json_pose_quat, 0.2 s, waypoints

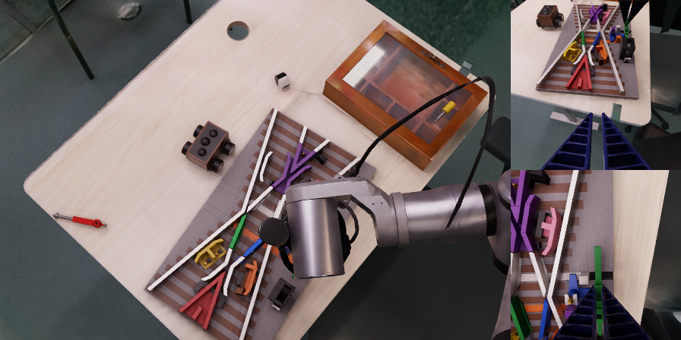R 301 -255 55, 13 -24 -96, -88 -47 0, 10. L 204 55 103, 45 -68 -57, -83 -55 0, 14. Camera 169 -56 1024, 29 -16 -94, -48 -88 0
{"right": {"position": [0.301, -0.255, 0.055], "rotation": [0.070, 0.850, -0.509, 0.116], "gripper": 0.010}, "left": {"position": [0.204, 0.055, 0.103], "rotation": [0.219, 0.782, -0.419, 0.406], "gripper": 0.014}}

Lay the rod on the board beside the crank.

{"right": {"position": [0.298, -0.251, 0.053], "rotation": [0.070, 0.851, -0.507, 0.116], "gripper": 0.004}, "left": {"position": [0.205, 0.055, 0.104], "rotation": [0.219, 0.783, -0.419, 0.405]}}
